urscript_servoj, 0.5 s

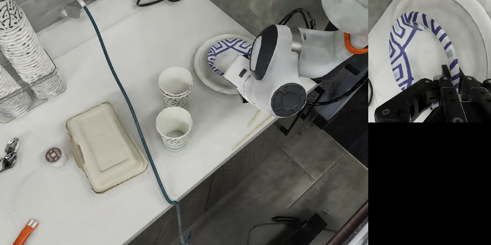R joints 7 29 -9 -129 -139 156 73, 568 -52 34, 62 -34 -71, -63 32 -71, 12. Camera 238 399 777, 37 -28 -89, -62 -78 -1
servoj([0.1193, 0.5057, -0.1508, -2.2523, -2.4258, 2.7202, 1.2803])
rq_move(220)

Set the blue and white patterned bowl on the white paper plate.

servoj([0.1050, 0.5175, -0.1375, -2.2420, -2.4362, 2.7214, 1.2870])
rq_move(219)
